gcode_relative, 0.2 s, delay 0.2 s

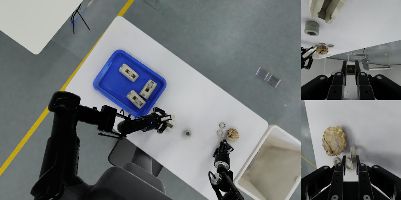R 367 -332 39, 67 -3 -74, -74 4 -67, 22. L 310 32 150, 57 -58 -58, 71 71 -1, 17. Camera 306 148 1003, 3 2 -100, 56 -83 0

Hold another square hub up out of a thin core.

T1 G91 G1 X-6.2 Y1.1 Z9.3 A0.1 B0.1 C0.0 S22.3
T2 G91 G1 X0.0 Y0.0 Z0.0 A0.0 B0.0 C0.0 S10.8
